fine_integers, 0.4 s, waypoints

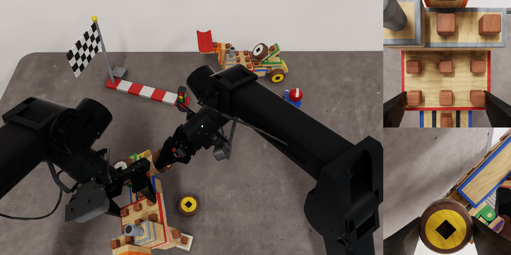R 332 41 157, -30 71 -64, -76 23 61, 51. L 229 94 167, -23 -51 -83, -13 86 -49, 77. Camera 19 -5 714, 58 -3 -81, -4 -100 0
33245,4100,15749,-13775,23762,12853,5112,22914,9421,16729,878,-27773,7627,7738

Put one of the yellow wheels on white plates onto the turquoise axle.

33050,4805,15291,-13796,23746,12895,3890,23137,8760,17165,569,-27710,8188,6414
